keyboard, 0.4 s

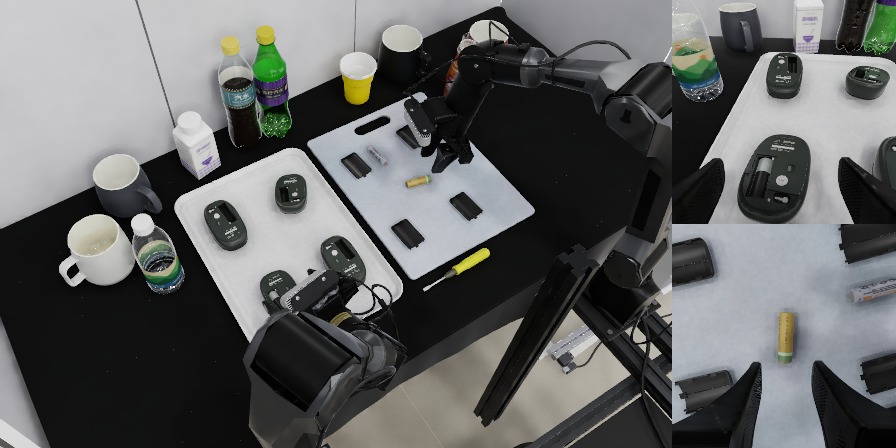R 171 881 746, -26 96 -9, -35 0 94, 36. L -71 887 478, -58 43 69, 76 0 64, 81. Camera 952, 0 83 56, 100 0 0

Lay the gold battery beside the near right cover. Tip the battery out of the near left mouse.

-
